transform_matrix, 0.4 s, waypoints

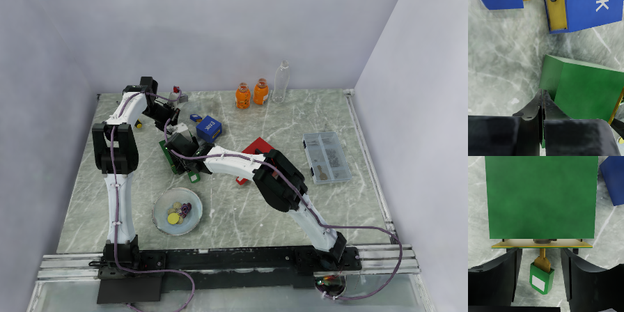R 348 147 58, 61 30 -73, 46 -89 2, 50. L 481 200 55, 12 -56 -82, -70 -63 33, 0. Camera -175 -1 952, 52 -2 -85, -3 -100 0
right matrix: 0.642 0.463 0.611 0.348 0.353 -0.886 0.301 0.147 0.681 0.023 -0.732 0.058; gripper: 0.050
left matrix: 0.699 -0.705 0.125 0.481 -0.534 -0.629 -0.565 0.200 0.477 0.328 -0.816 0.055; gripper: 0.000

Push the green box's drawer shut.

right matrix: 0.630 0.454 0.630 0.354 0.332 -0.891 0.311 0.149 0.702 0.014 -0.712 0.064
left matrix: 0.700 -0.704 0.125 0.481 -0.533 -0.630 -0.565 0.200 0.476 0.329 -0.816 0.055
